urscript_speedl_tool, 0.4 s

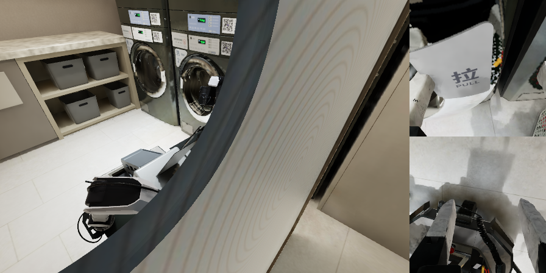R -21 724 365, 32 95 0, -57 19 -80, 60. L 116 621 1289, 73 33 60, 63 2 -78, 101. Camera 1182, 0 59 81, 100 0 0

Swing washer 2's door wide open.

speedl(in_tool([0.000, 0.000, 0.000, 0.00, 0.00, 0.00]), a=5) # right
rq_move(103) # right
speedl(in_tool([-0.033, -0.015, -0.100, 0.31, -0.04, -0.12]), a=5) # left
rq_move(2) # left
